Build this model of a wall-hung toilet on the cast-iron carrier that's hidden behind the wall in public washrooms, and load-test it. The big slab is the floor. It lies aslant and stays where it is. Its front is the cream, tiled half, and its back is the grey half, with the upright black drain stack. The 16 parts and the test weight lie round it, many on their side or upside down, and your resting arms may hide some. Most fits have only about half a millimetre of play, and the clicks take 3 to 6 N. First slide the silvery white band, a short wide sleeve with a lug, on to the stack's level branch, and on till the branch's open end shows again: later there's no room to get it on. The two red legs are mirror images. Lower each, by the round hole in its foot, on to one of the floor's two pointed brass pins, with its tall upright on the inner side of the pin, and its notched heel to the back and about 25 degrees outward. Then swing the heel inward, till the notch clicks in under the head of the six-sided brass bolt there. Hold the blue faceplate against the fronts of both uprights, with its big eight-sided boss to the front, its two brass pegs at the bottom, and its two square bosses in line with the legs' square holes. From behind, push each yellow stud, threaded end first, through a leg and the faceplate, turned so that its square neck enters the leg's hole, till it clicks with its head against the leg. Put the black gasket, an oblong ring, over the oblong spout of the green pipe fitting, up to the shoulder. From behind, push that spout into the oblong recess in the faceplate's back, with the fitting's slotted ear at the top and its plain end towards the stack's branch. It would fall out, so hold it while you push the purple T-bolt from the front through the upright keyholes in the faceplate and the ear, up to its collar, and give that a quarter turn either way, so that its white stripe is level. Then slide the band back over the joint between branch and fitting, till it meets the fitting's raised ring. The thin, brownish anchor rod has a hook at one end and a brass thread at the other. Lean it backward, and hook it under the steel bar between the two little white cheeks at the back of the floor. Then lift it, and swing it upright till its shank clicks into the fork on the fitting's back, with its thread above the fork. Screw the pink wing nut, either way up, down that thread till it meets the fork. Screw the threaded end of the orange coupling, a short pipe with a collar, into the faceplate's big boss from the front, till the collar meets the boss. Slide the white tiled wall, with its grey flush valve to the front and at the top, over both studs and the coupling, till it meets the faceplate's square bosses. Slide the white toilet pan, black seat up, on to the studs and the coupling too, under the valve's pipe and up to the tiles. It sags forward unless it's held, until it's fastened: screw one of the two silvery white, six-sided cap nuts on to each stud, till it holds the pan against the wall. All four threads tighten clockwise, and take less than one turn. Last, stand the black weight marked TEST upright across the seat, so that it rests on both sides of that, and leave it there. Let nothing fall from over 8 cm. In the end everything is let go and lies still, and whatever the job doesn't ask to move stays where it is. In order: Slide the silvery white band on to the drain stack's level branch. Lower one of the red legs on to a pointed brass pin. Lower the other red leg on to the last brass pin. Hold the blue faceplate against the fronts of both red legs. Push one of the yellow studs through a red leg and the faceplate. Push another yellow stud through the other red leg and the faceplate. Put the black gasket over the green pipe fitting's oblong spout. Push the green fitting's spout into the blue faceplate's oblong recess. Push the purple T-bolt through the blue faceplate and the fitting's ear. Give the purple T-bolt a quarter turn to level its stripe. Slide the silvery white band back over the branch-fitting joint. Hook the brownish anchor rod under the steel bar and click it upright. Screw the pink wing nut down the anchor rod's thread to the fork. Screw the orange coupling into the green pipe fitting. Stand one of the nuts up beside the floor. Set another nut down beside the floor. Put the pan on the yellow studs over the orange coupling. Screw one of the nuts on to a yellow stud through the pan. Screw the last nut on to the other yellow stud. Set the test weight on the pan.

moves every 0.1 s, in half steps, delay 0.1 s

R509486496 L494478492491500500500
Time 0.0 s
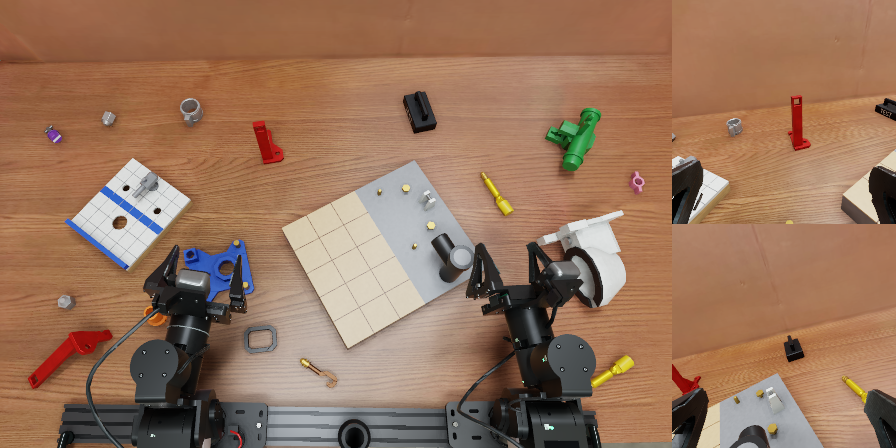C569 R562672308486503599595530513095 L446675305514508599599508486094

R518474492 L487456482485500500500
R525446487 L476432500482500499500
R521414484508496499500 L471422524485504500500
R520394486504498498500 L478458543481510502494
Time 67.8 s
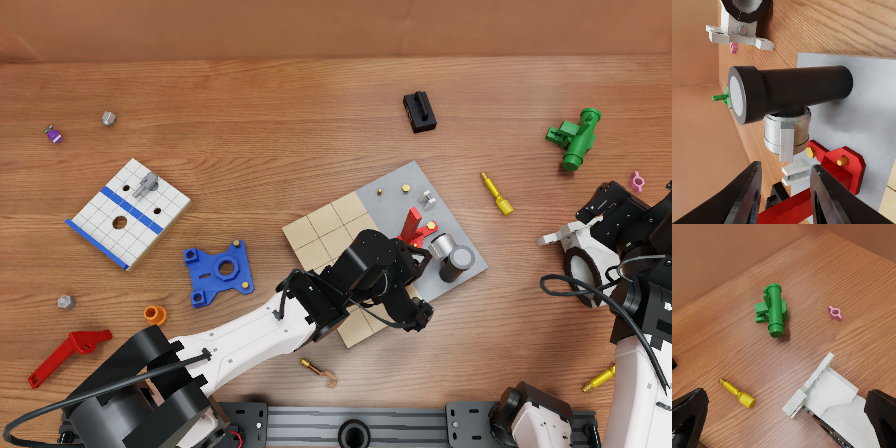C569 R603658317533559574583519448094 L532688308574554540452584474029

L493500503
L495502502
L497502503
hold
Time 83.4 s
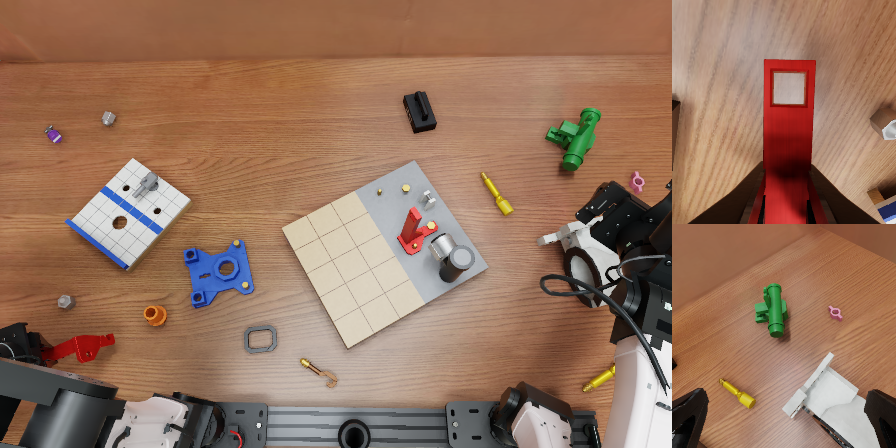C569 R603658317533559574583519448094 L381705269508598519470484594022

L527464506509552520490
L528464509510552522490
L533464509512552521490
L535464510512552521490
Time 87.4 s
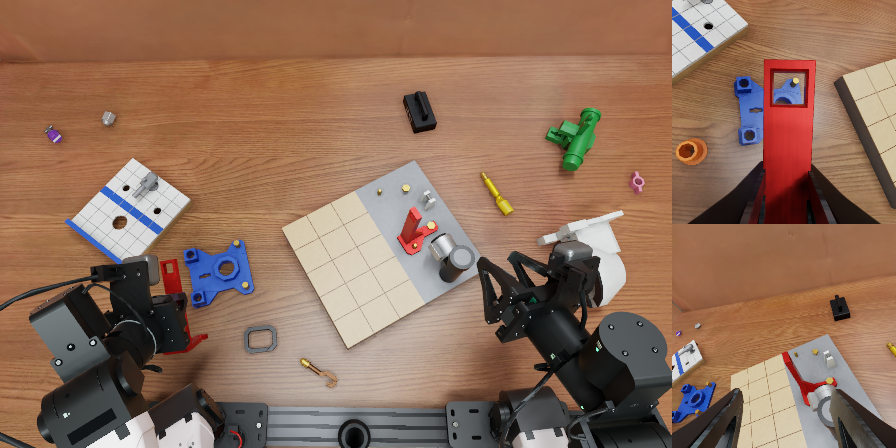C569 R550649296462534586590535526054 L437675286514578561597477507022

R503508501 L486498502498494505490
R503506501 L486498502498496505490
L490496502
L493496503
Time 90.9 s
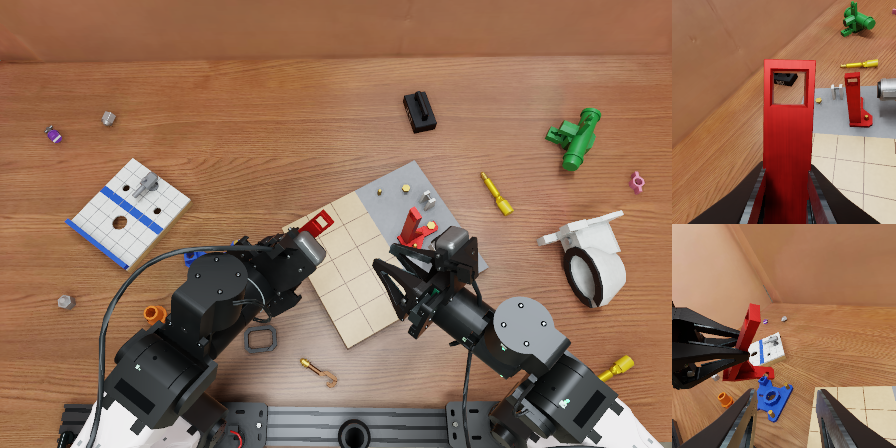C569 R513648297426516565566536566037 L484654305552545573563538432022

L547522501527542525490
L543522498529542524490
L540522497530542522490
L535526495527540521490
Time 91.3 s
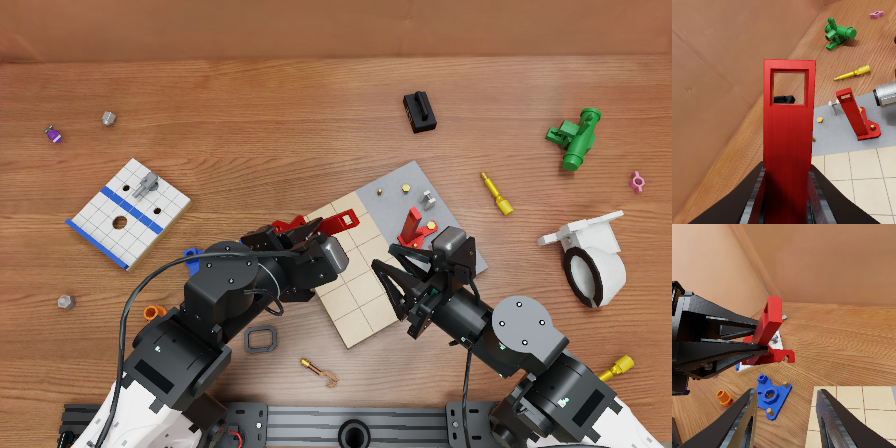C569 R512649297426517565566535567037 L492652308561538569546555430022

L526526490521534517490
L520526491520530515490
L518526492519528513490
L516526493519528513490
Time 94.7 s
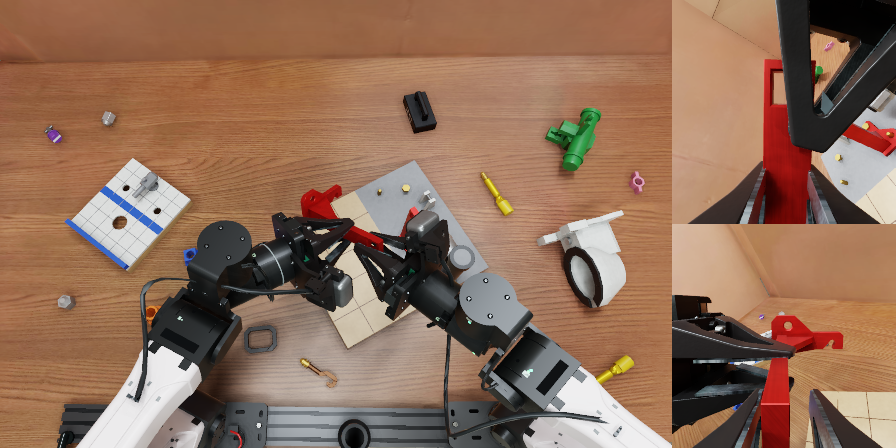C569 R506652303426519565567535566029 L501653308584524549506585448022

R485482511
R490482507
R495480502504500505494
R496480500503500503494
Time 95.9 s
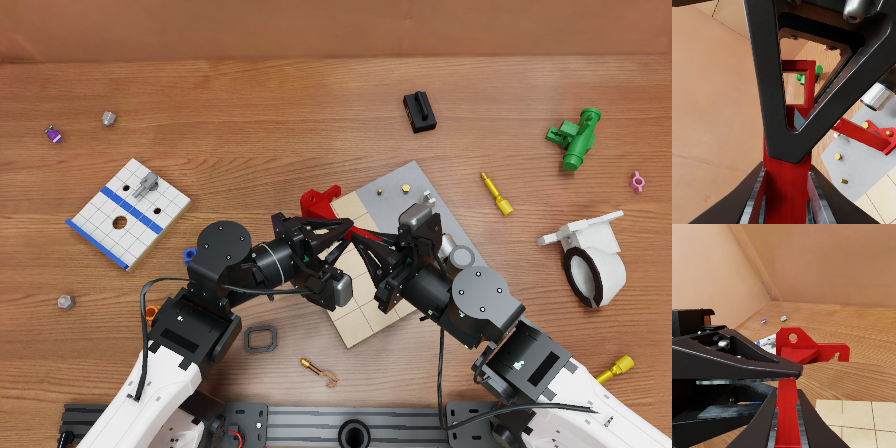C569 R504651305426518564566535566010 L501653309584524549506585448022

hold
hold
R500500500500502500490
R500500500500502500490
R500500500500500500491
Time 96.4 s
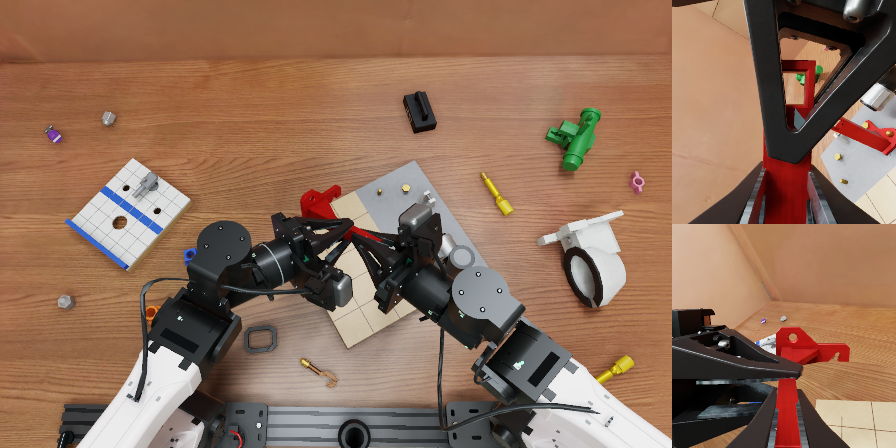C569 R504651305426518565566535566010 L501653309584524549506585448022

hold
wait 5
L500498500500500500516
L498498501500500500516
L500498500500500500513
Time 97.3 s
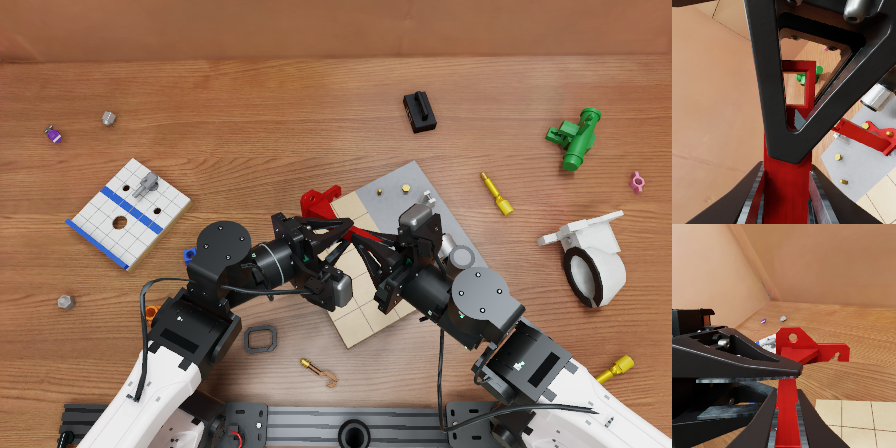C569 R504651305426518565566535566010 L501653308584524549506585448030

R502494499
R502494499
R501494497
R499494498 L486496493
R499494498 L476494487
R499494498 L474492486
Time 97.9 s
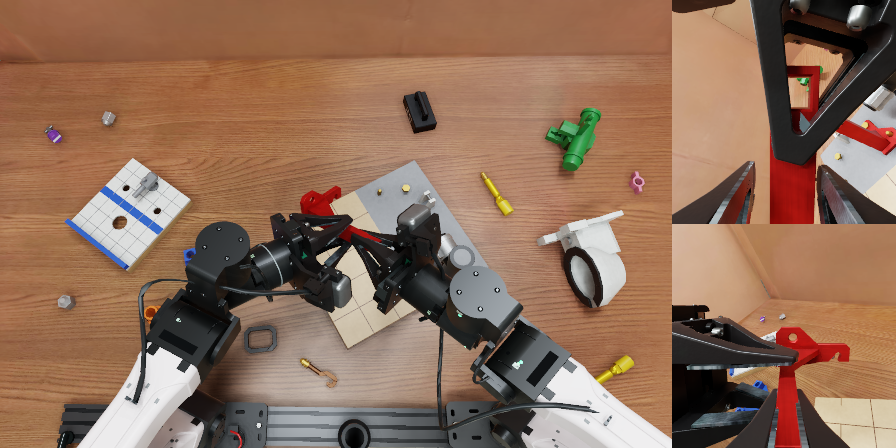C569 R504652305426519565566535566010 L500653308583524550507585448036

R501494497 L477494484
R500496500 L482500484
L484502485
L486502484
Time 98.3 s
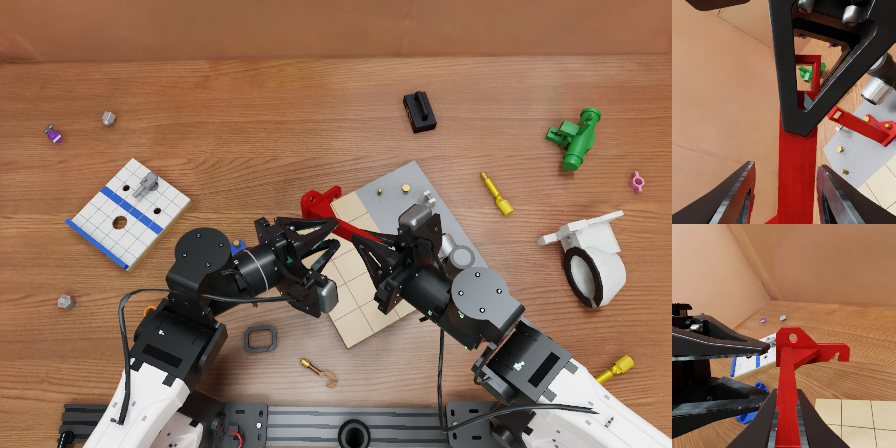C569 R504651305426518565566535566010 L495651306583523551508586449036

L487504486
L485504487
L488504488
L493506490
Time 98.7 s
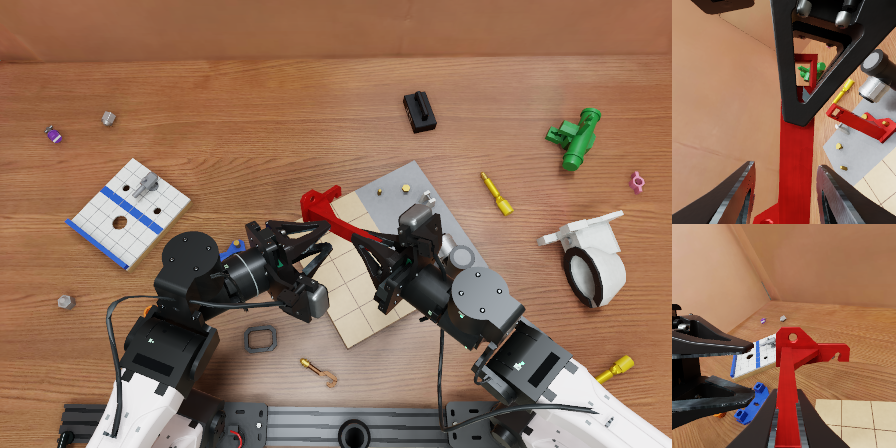C569 R504651305426518565566535566010 L493650305583523551508586449036

L499506492
L499508494
L500508496
L498508496
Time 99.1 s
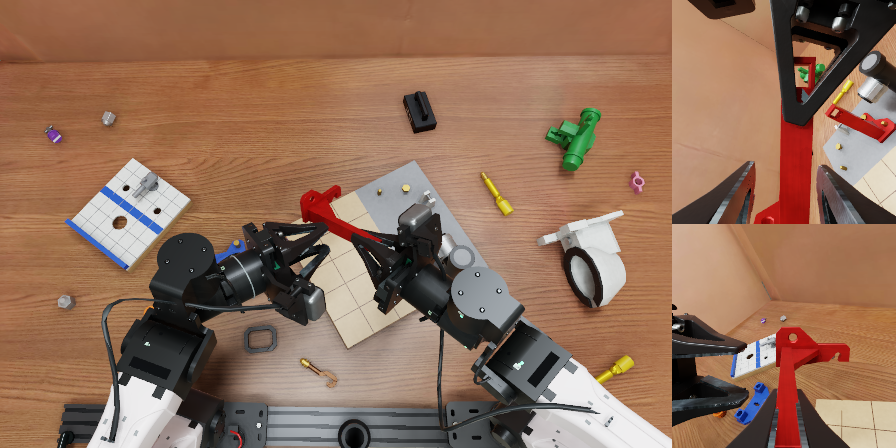C569 R504651305426518565566535566010 L492649304583522550507586450036

L498508496
L499508498
L501506497
L501506497
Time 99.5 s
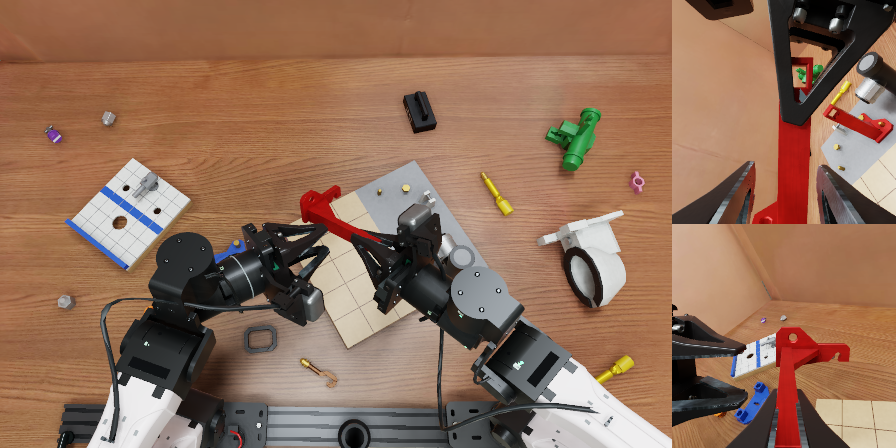C569 R504651305426518564566535566010 L492650304584523550507586449036

L500506500
L500506500
L500506500
L500506500
L500506500
L500506500
L500506500
L500506500
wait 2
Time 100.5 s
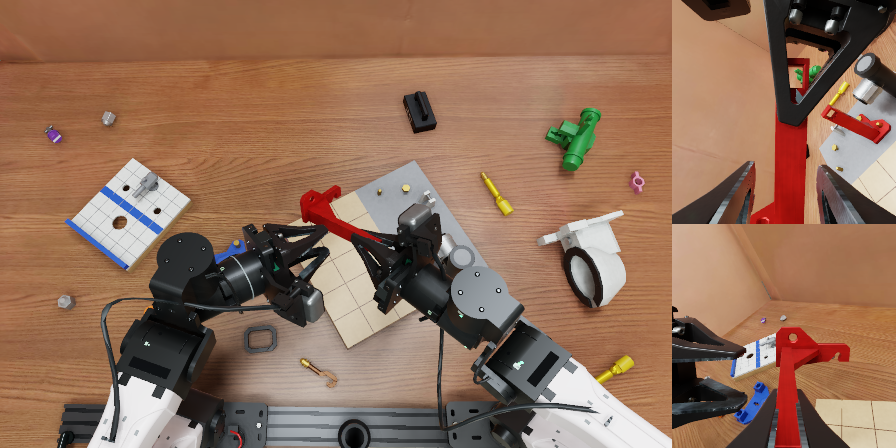C569 R504651305426518565566535566010 L492650304584523549507585448036

hold
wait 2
R504502505494496487491 L475486494498490505500
R508504512488492473491 L450472486495480509500
R510502522487488466491 L426450492500472511500
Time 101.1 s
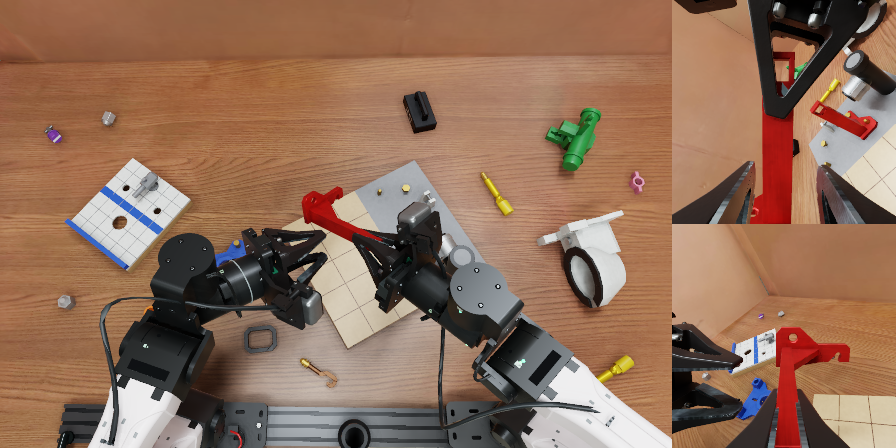C569 R505653306427524564568535565010 L490654302582529549505582443036

R507496525491484467491 L418428504511470510500
R502496519495484474491 L431438507513476509500
R504502523495482474491 L432460511509478511500
R509508529494480472491 L429470512506478513500
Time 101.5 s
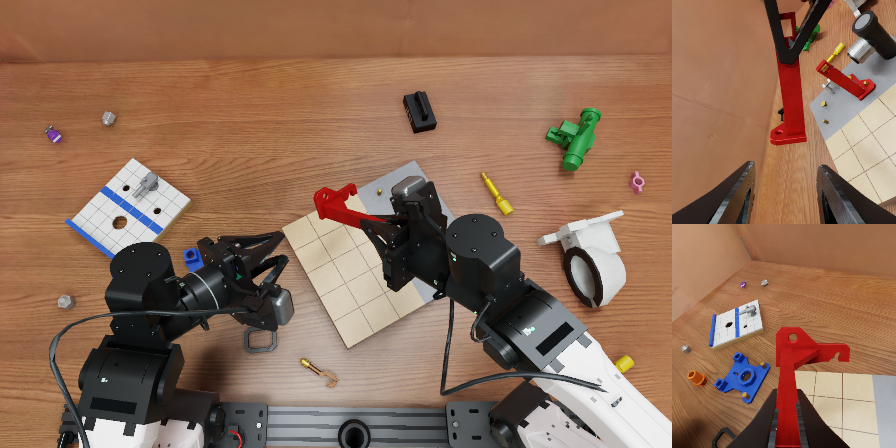C569 R507653311431543558571529564010 L476650301570536561510580441036

R510508531494482472491 L433470513508480512500
R510510533494480472491 L437474520508482514500
R512510536494480472491 L433484526505482515500
R514512540494480472491 L434492528502482514500
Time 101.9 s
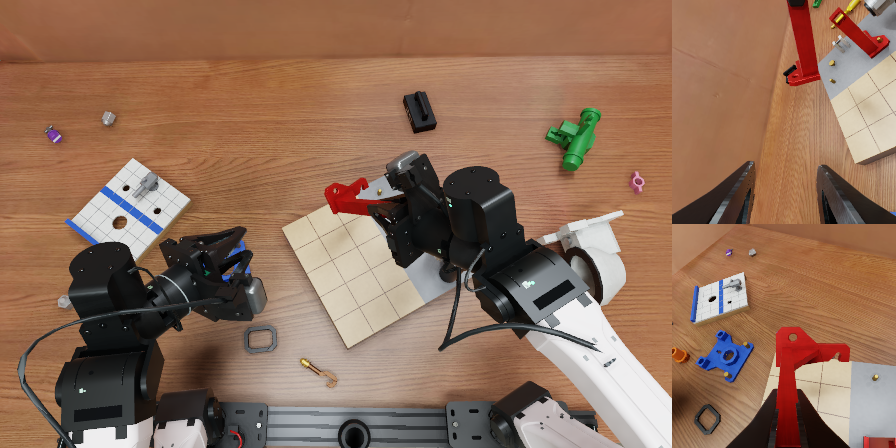C569 R510656318436558551572523566010 L464651304557543570515579440036

R513518544493480470491 L433494531503480516500
R515520548492478468491 L431496531503478516500
R514518542495480474491 L439494530503480516500
R519526546493480470491 L437498531500474520500
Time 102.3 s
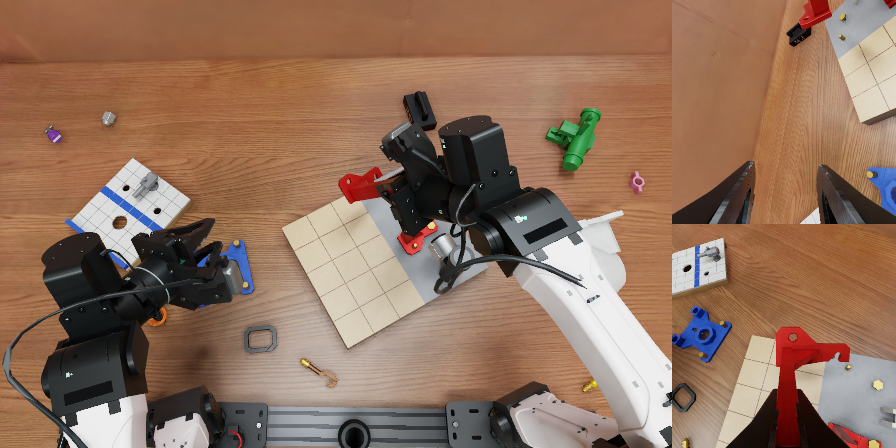C569 R513659327444571542571516568010 L452654308544549575517577439036

R523534551489480466491 L434500534499468522500
R516528541494482472491 L444492527499472518500
R519540542492482468491 L453492523497468519500
R524546538490482463491 L461488520496464520500
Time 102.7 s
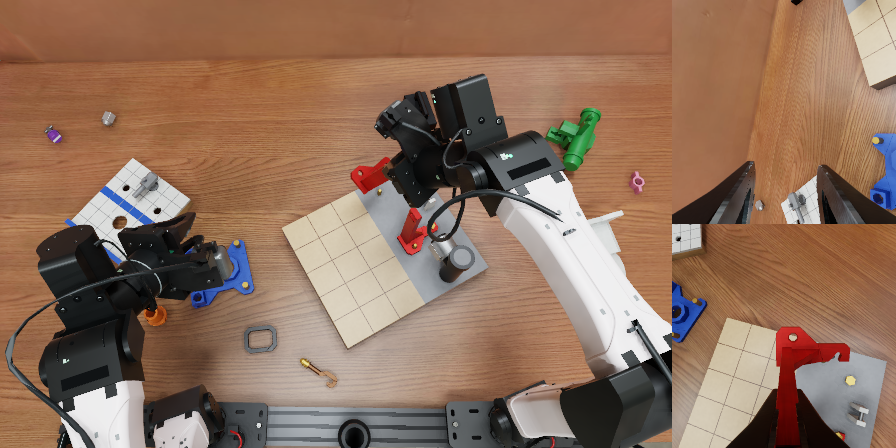C569 R516663335452582532568511572010 L445658311531555578518577438036

R518538536493486470491 L469482518498470516500
R518550525491488471491 L474474516502478510500
R516546515491488471491 L482472513505486506500
R514546516491488471491 L490470511508492503500
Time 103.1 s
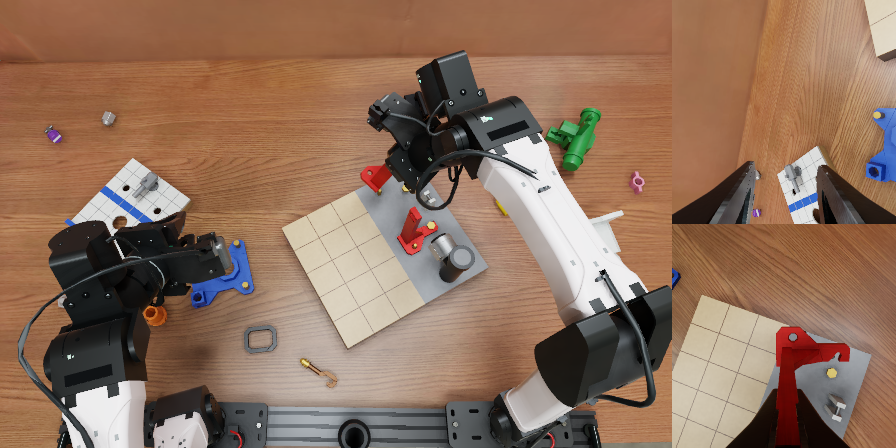C569 R518669341463589525565506576010 L441660312517560578520575437036

R511544510491488475491 L496468511507494501500
R505540502493490479491 L498468510507496501500
R503534497493490484491 L499476507506498499500
R504530494493492484491 L497488503
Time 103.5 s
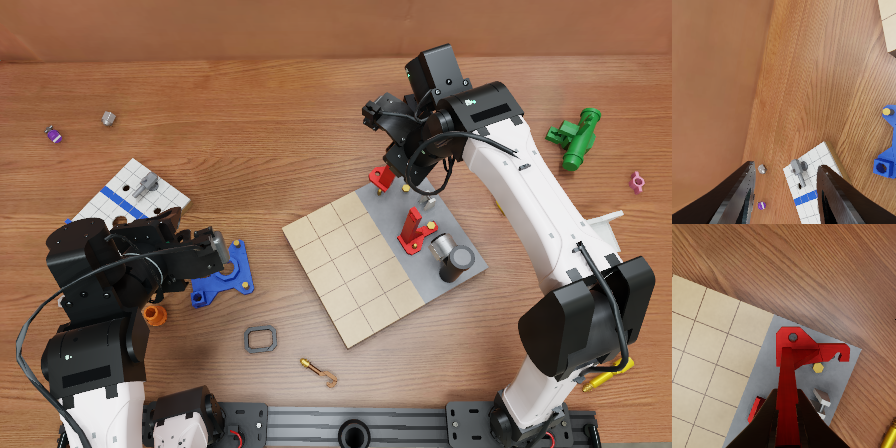C569 R520675344472594521563502578010 L440657313515559580521577439036

R501530493493492485491 L501494502
R499530492493492485491 L501496502
R497530488492492486491
R497530488492492486491
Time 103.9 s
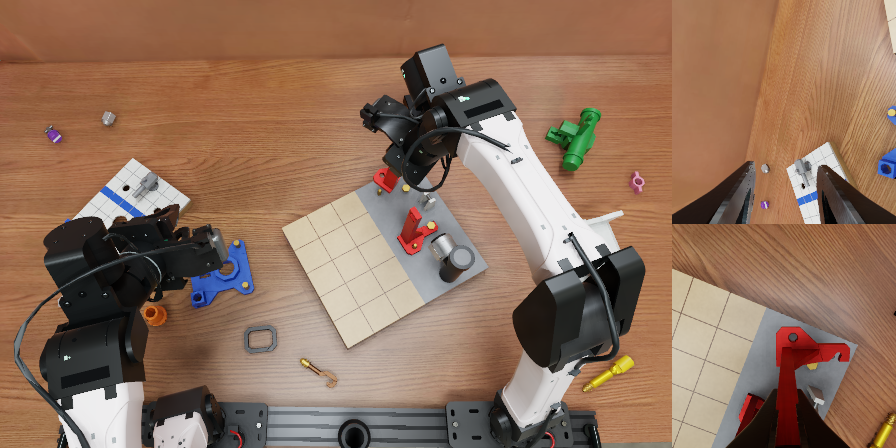C569 R521678345476595519562500578010 L440656313514558580521577440036

R496524486493492490491
R496518486494494492491
R496514486495494494491
R493514485495494494491
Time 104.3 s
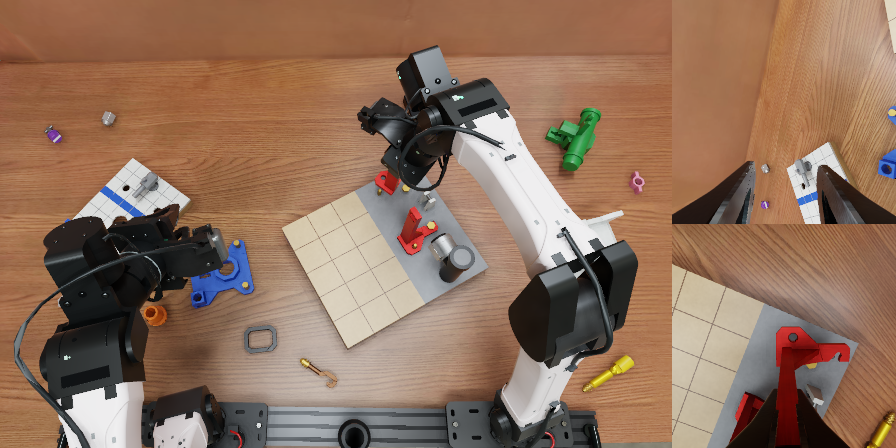C569 R521679345478596518561499579010 L440656314514558580521577440036

R493512485495494494491
R493514485493494494491
R495512489496496495491
R498508495
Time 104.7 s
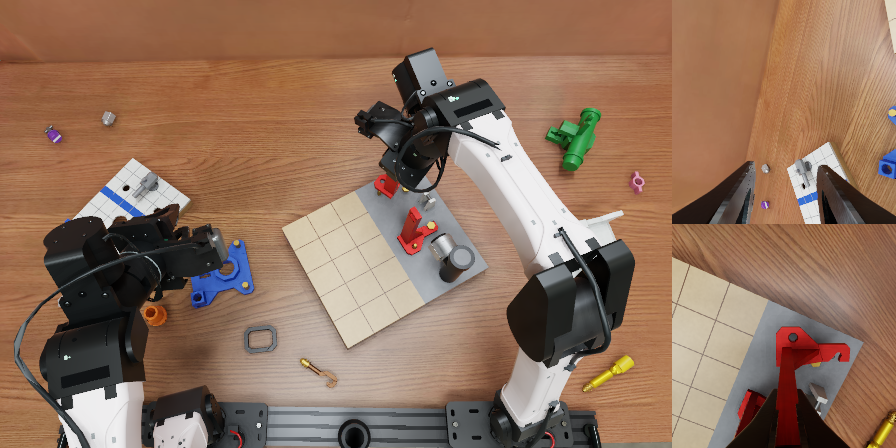C569 R521680344480597516560499580010 L440656314514558580521577440036

R501504497
hold
hold
hold
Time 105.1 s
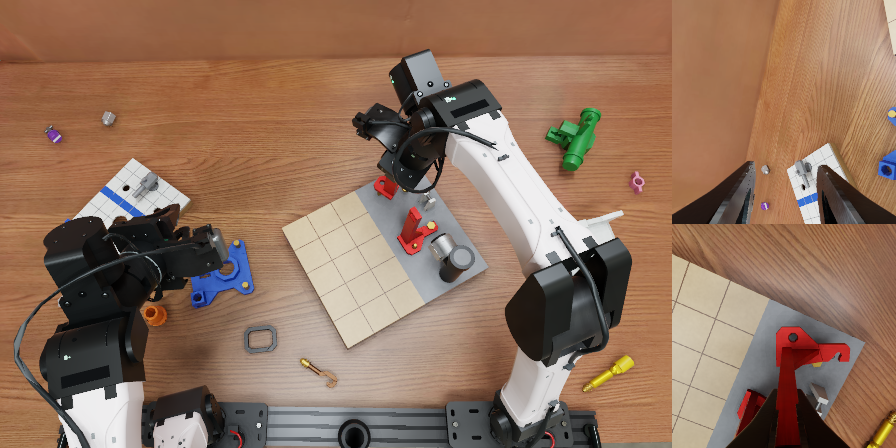C569 R521681344480597516559499580010 L440656314515558580521577440036

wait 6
R501508497496500502491
R503512497495498502491
R502518499495498502491
R501524497495498502491
R498528496495500502491
R498530496
R498522496
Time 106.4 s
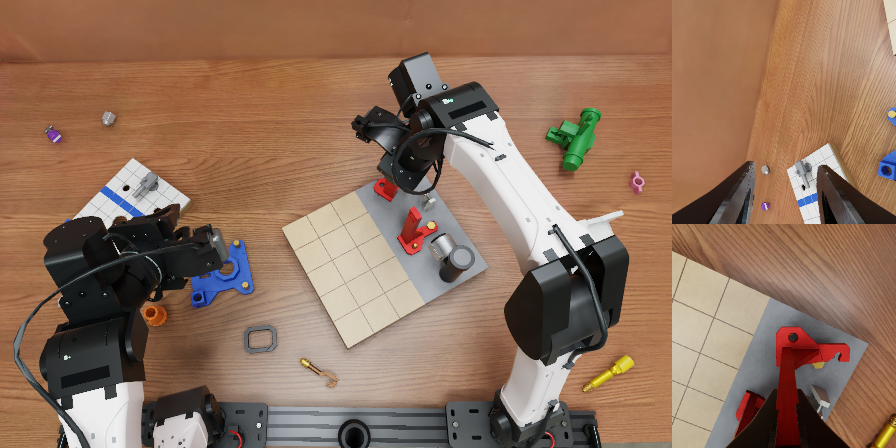C569 R520683344481597515559499581010 L440656314515558580521577440036

R500516496
R498510496
R498510496
R498510496
R499510498
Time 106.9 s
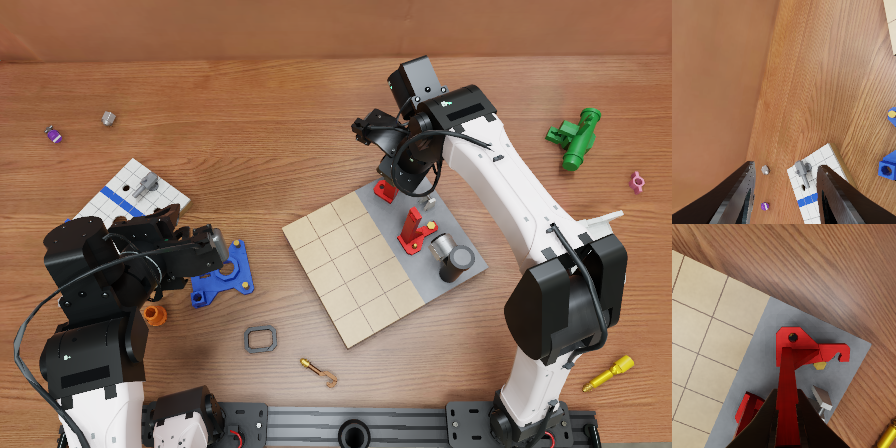C569 R521684344481597515559499581010 L440656314515558580521577440036

R499506498
hold
hold
hold
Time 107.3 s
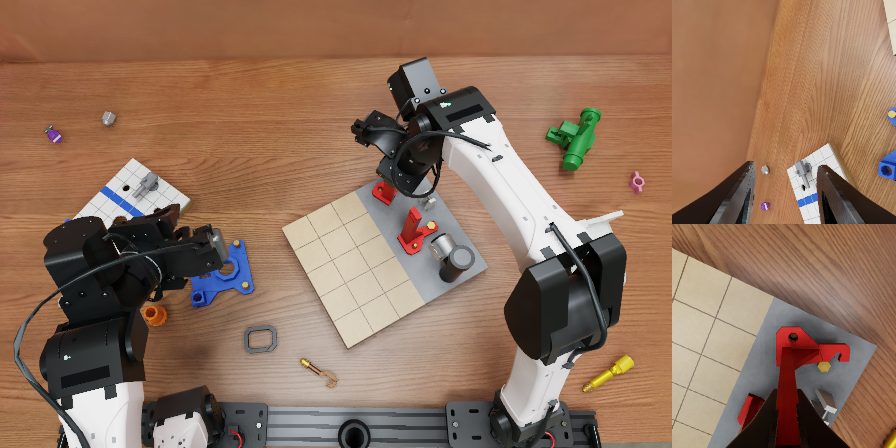C569 R520685343480597514558501581010 L440656314515558580521577440036

hold
hold
hold
hold
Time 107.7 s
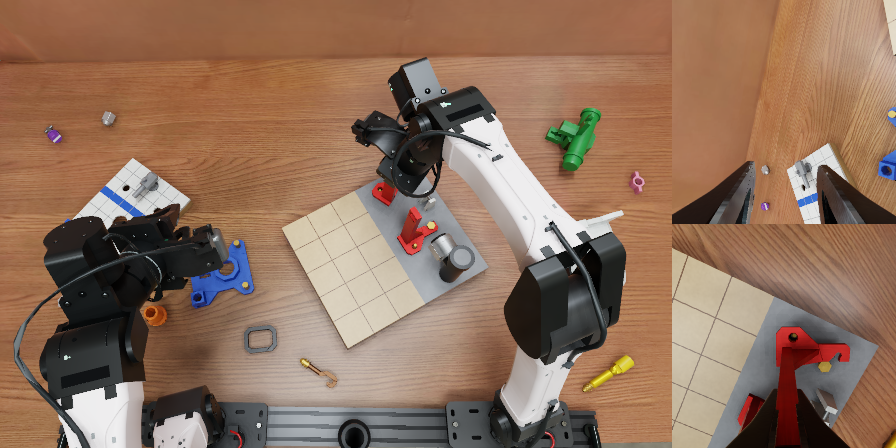C569 R520685343479597513558501581010 L440656314515558580521577440036

R501504502
R502506504
R503508503
R503508501
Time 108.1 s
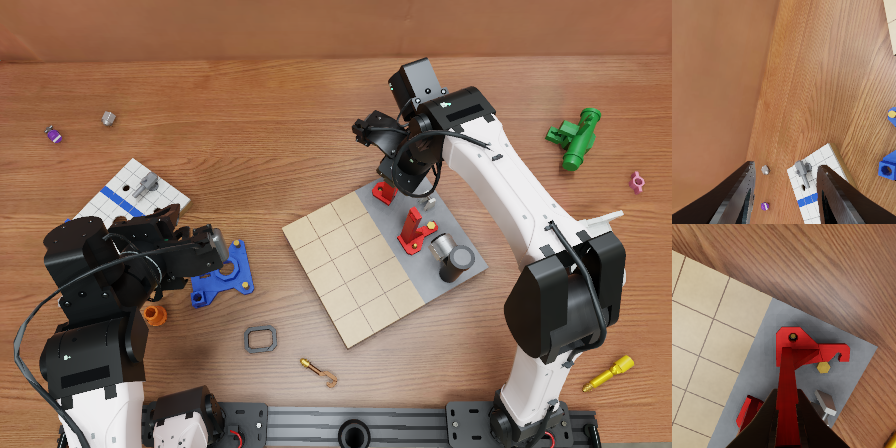C569 R520686344479597513559501581010 L440656314515558580521577440036

R500508500
R500506500
R499506498
R500508500
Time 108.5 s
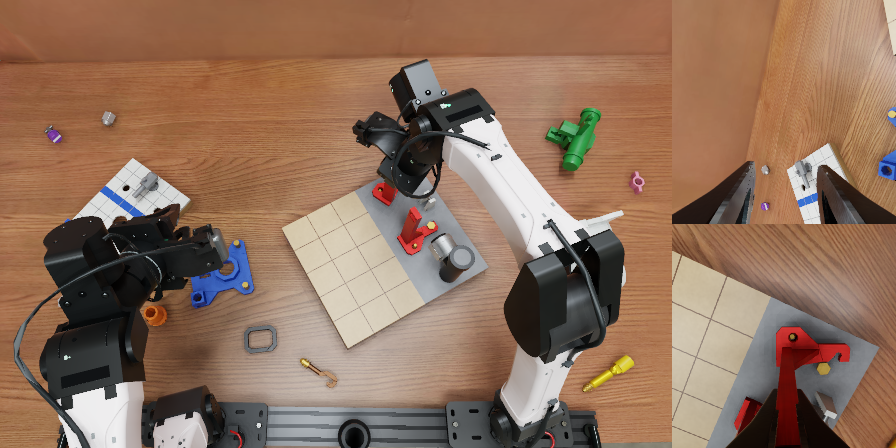C569 R520687344479597513559502581010 L440656314515558580521577440036

R502508499
R502506499
R502504499
hold
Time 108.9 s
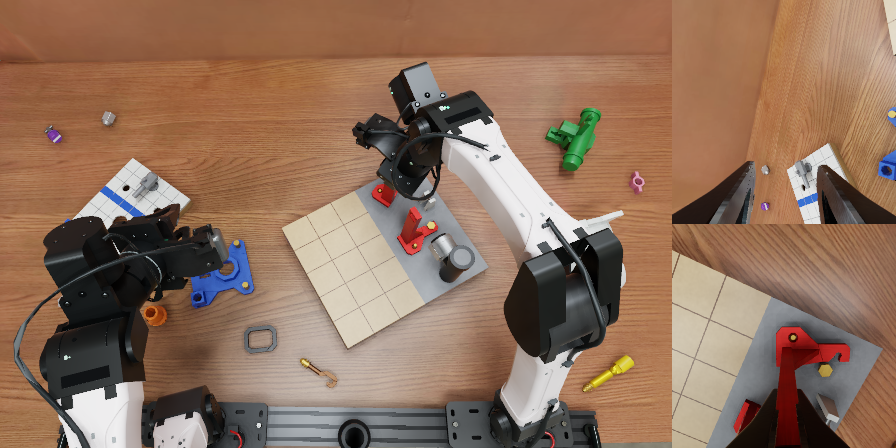C569 R520688344479597513559502581010 L440656314515558580521577440036

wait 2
R498506496
R496512495
R495510494
R495504494499510498491
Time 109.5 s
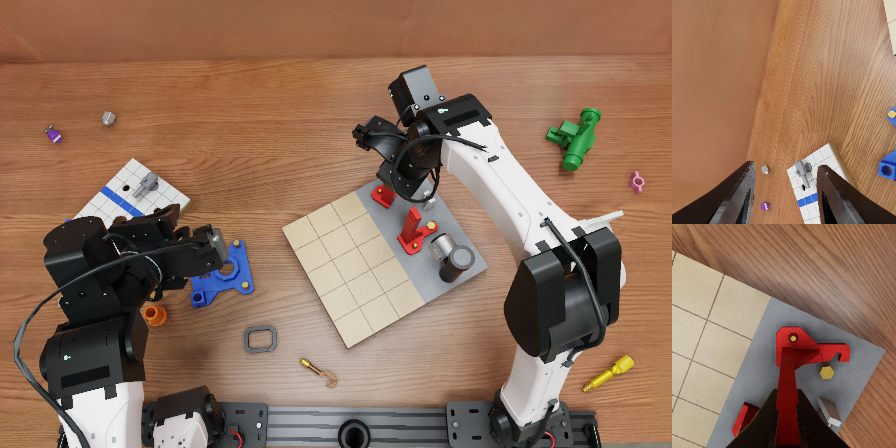C569 R520690344479597513559502581010 L440656314515558580521577440036

R492502493499520498491
R494502492499530498491
R494502492499538498491
R494502492499540498491
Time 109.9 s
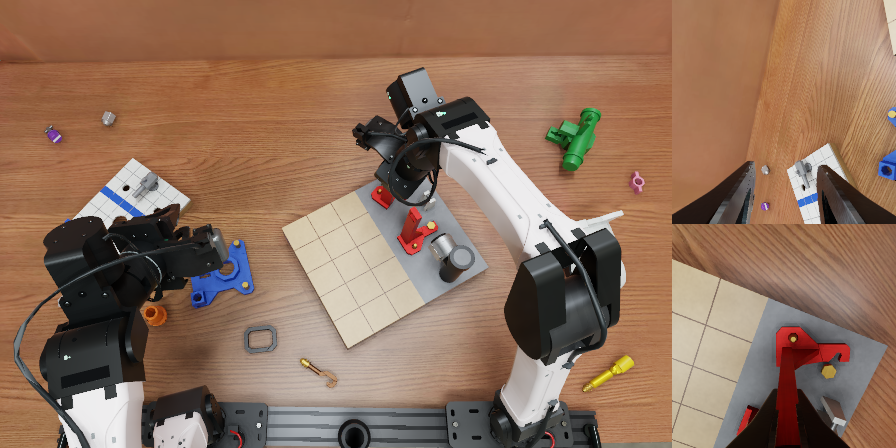C569 R520690344480597515565502576010 L440656314515558580521577440036

R495502494499540498491
R494502492499540498491
R493502494499542498491
R493502494499542498491
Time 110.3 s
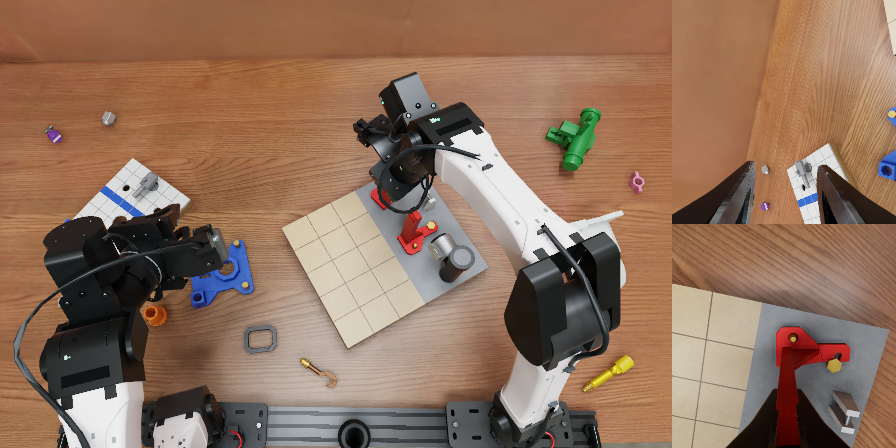C569 R520690343482597518575502566010 L440656314515558580521577440036

R493502494499542498491
R495502494499532498491
R498502495499522498491
R499502494499514498491
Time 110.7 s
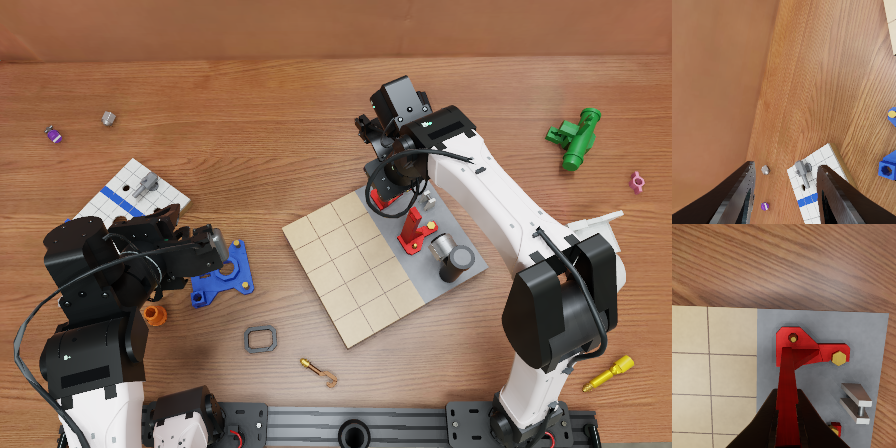C569 R519690343486597520586502551010 L440656314515558580521577440036

R500502496499508498491
R500502496499508498491
R499502494499506498491
R500502496
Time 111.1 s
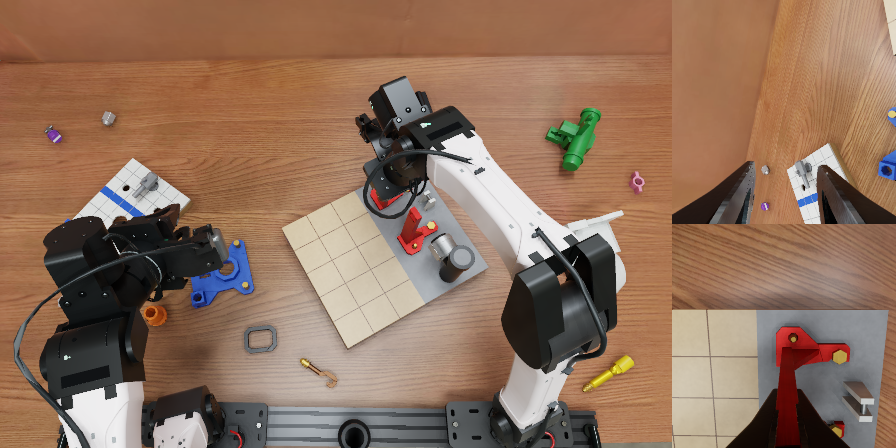C569 R519690343487597520587502549010 L440656314515558580521577440036

R500502496
R500502496
R499502494
R498502495
R498502496
R500502496
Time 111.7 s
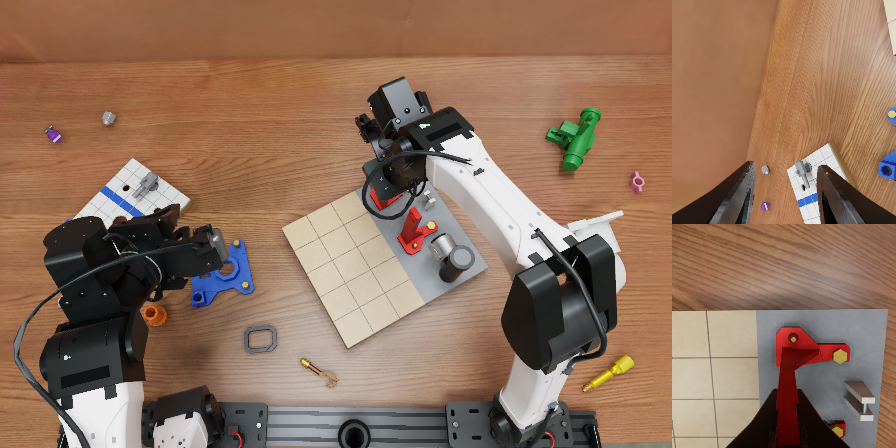C569 R519690343487597521588501548010 L440656314515558580521577440036

R500502496
R500502496
R501502497
R504500498498498501491
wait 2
R504500500500498500514
R504500500500498500514
R504500500500498500511
R497488512505494502500
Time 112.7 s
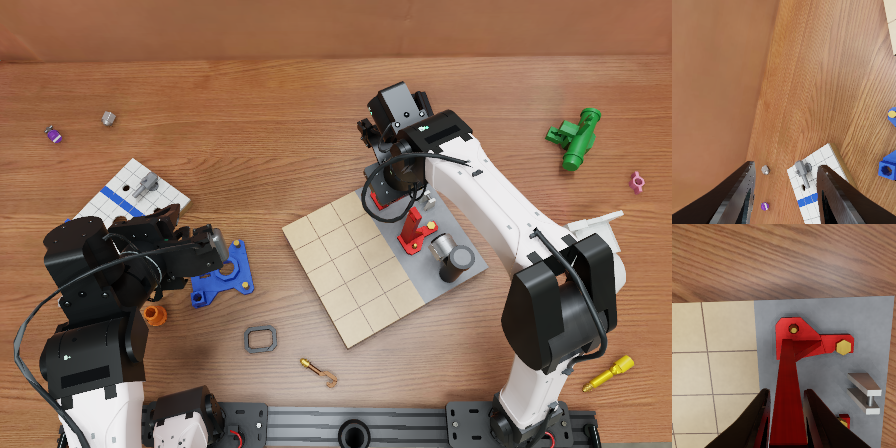C569 R520692341488598518589502546022 L440656314515558580521577440036

R497486512505494502500
R494486511505492502500
R495472509505494502500
R497458503505494502500
R500442500505496502500
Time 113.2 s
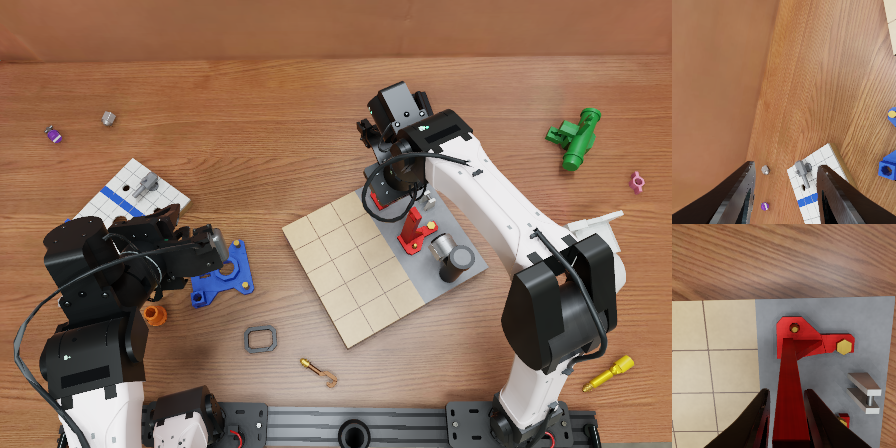C569 R520691341488598518588502547022 L440656314515558580521577440036

R501430497508496503500
R500438504511498504500
R497450508511498504500
R499464507508498503500
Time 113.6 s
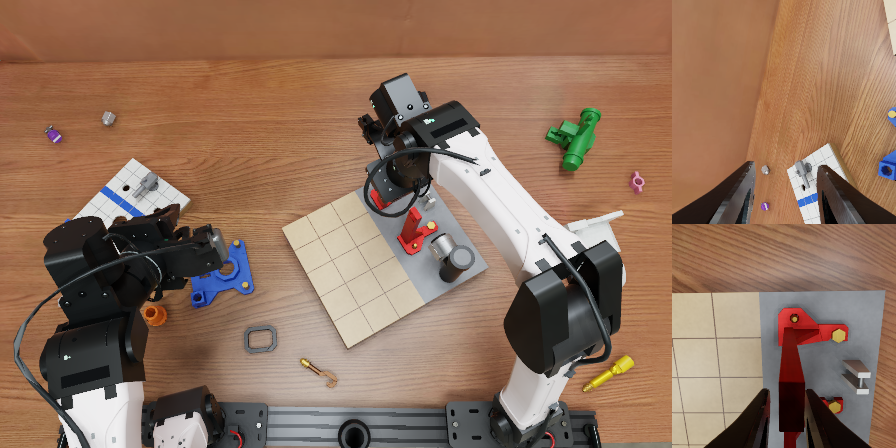C569 R520686340489598517588502548022 L440656314515558580521577440036

R498474505506498504500
R499474507508498503500
R499474507508498503500
R499476507508500503500
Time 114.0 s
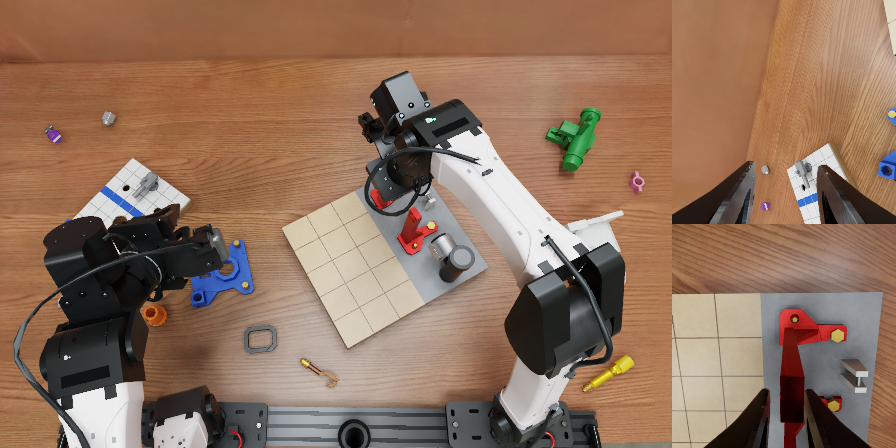C569 R520685340488598517588502548022 L440656314515558580521577440036

R500482504
R500490504
R500498504
hold
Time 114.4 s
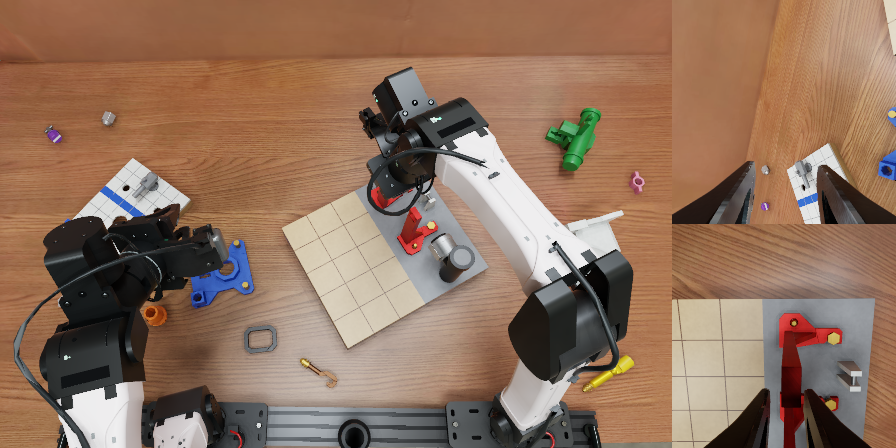C569 R520682340487597520587502549022 L440656314515558580521577440036

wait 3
R502504499
R502504499
R502504499
R502504499
R502504499
R506482493 L499500498493492490500
R508458488 L499500498487482477500
R518432485495500498500 L497500499483474466500
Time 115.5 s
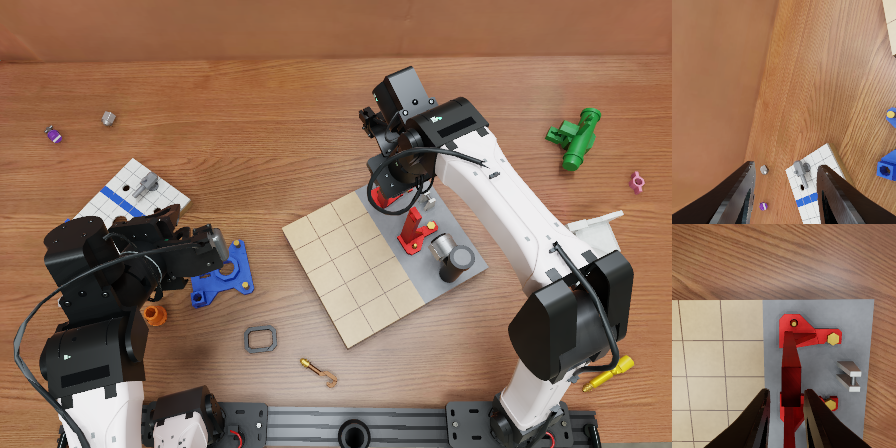C569 R520681340487597520587502549022 L440657313515559579524576439036

R523414487494502496500 L496490502484470464500
R516440497 L496486502490476474500
R534470507494500496506 L496486502491478475500
R561494503483500492506 L496488500489478476500
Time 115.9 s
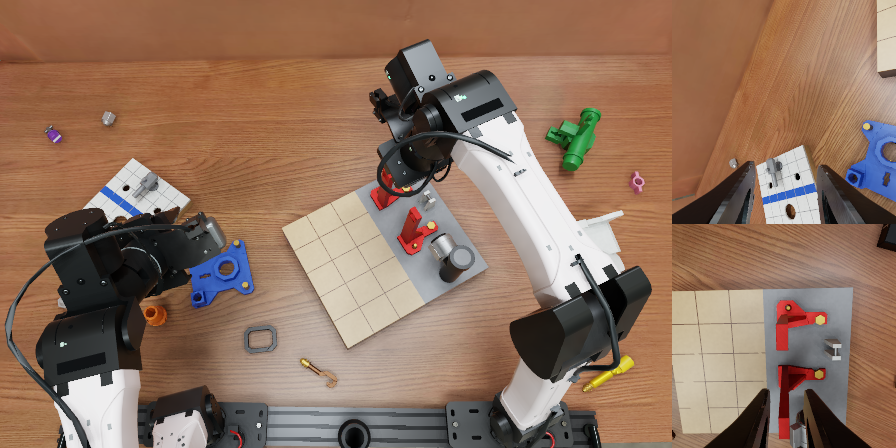C569 R523668337488598518588502547024 L440659313516564575541565436036

R578492508483502492500 L496490502489476476500
R577508516486500493506 L496490502489474476500
R574524517487496495506 L492490501489472476500
R575538515484496494500 L492490501489474476500
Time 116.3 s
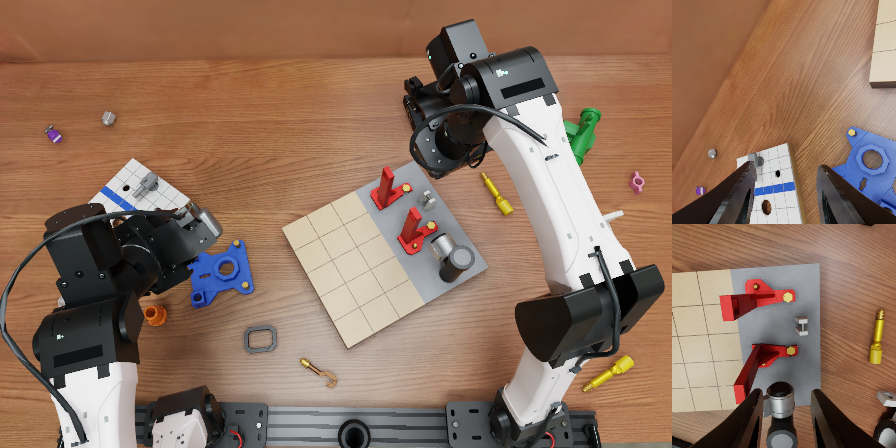C569 R537665339493599513590501543032 L440660313517567572555554436036

R552534509487494495500 L494490501494478481500
R552540507485494496505 L494490501494480481505
R556548508482494495505 L496492500492478482505
R571560512480496494500 L496492500490476478500
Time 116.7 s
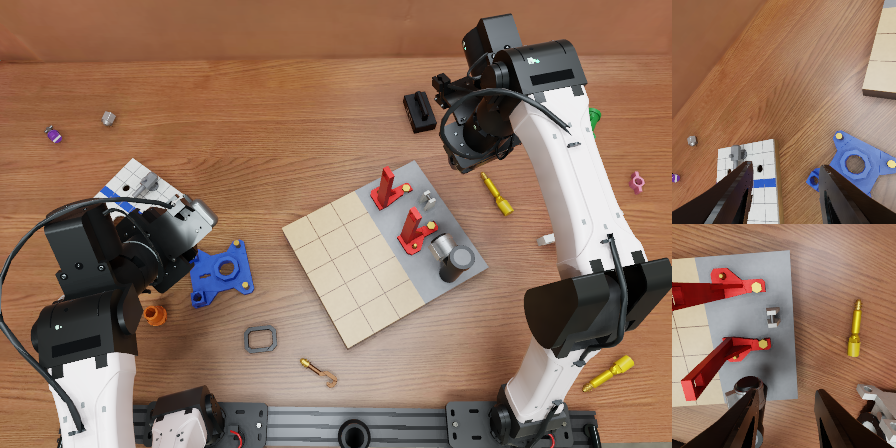C569 R548667341495599510591500543036 L439662313517570569566544439040

R555554506480496496500 L494488501493480484500
R552556503480494494506 L494490501493480484500
R556562503480494494506 L494490501492478482500
R569570506477496493500 L494492501491476480500
